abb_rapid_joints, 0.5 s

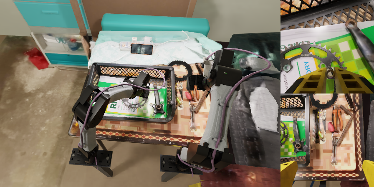R joints -12 77 98 -82 -5 -11, 278 -276 304, 49 -2 -87, 0 -100 2, 94. L joints -35 108 69 -19 -9 -16, 387 -14 60, 52 -19 -83, -29 -96 3, 11. Camera -167 -31 922, 53 3 -85, 7 -100 1
T_ROB_R: MoveAbsJ [-11.9,76.8,98.0,-82.3,-4.8,-11.0], vmax, fine, tool0;
T_ROB_R: g_MoveTo 94.4;
T_ROB_L: MoveAbsJ [-35.2,107.6,69.3,-19.1,-8.6,-16.4], vmax, fine, tool0;
T_ROB_L: g_MoveTo 10.8;

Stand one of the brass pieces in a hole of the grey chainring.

T_ROB_L: MoveAbsJ [-34.7,109.3,67.7,-15.1,-10.8,-16.0], vmax, fine, tool0;
T_ROB_L: g_MoveTo 6.4;
